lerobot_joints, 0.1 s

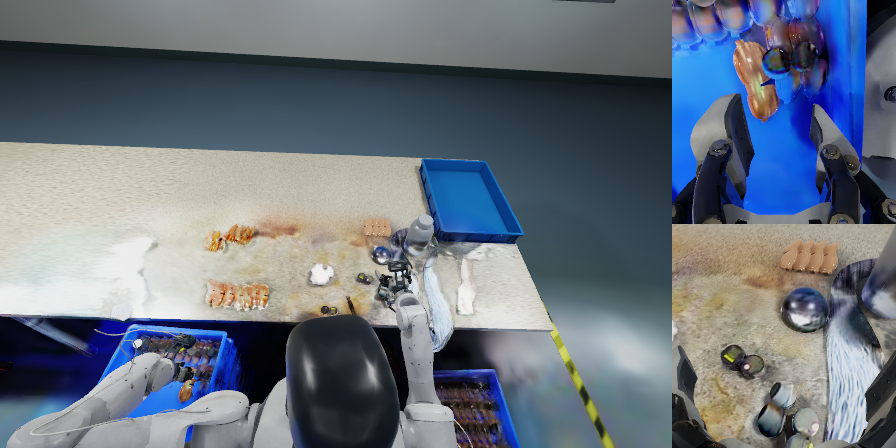R joints -81 -71 89 -118 -71 1 53, 556 -234 386, 95 16 -27, 17 -99 0, 126. L joints 61 28 -8 -119 5 -9 -23, 185 515 222, 23 -4 -97, -19 -98 -1, 45. Camera -54 5 1363, 65 -1 -76, 2 -100 3
{"right_j1.pos": -80.8, "right_j2.pos": -71.2, "right_j3.pos": 88.5, "right_j4.pos": -118.2, "right_j5.pos": -70.6, "right_j6.pos": 1.1, "right_j7.pos": 53.1, "right_grip.pos": 100, "left_j1.pos": 60.6, "left_j2.pos": 27.6, "left_j3.pos": -7.8, "left_j4.pos": -118.9, "left_j5.pos": 5.5, "left_j6.pos": -8.9, "left_j7.pos": -23.0, "left_grip.pos": 35}

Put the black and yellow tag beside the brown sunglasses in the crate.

{"right_j1.pos": -80.8, "right_j2.pos": -71.2, "right_j3.pos": 88.5, "right_j4.pos": -118.2, "right_j5.pos": -70.6, "right_j6.pos": 1.1, "right_j7.pos": 53.1, "right_grip.pos": 100, "left_j1.pos": 59.7, "left_j2.pos": 26.4, "left_j3.pos": -12.6, "left_j4.pos": -123.3, "left_j5.pos": 6.0, "left_j6.pos": -6.4, "left_j7.pos": -27.8, "left_grip.pos": 36}
